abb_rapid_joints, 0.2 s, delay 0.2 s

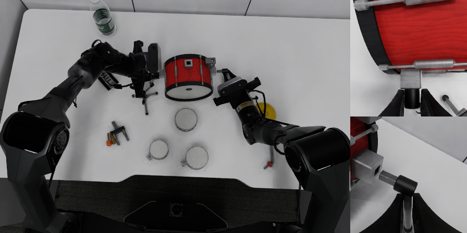R joints 23 127 -49 4 -52 -22, 467 -129 56, 88 31 -36, 43 -85 32, 7. L joints -15 121 -86 -40 43 100, 449 103 80, 21 -52 -83, -98 -11 -18, 15. Camera 100 16 864, 27 2 -96, 6 -100 0
T_ROB_R: MoveAbsJ [23.1,127.5,-49.1,4.4,-51.7,-22.2], vmax, fine, tool0;
T_ROB_R: g_MoveTo 7.3;
T_ROB_L: MoveAbsJ [-15.2,120.6,-85.9,-40.2,43.4,100.3], vmax, fine, tool0;
T_ROB_L: g_MoveTo 15.0;

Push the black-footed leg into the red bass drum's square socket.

T_ROB_R: MoveAbsJ [24.1,127.6,-49.5,5.2,-52.0,-22.5], vmax, fine, tool0;
T_ROB_R: g_MoveTo 0.0;
T_ROB_L: g_MoveTo 0.0;
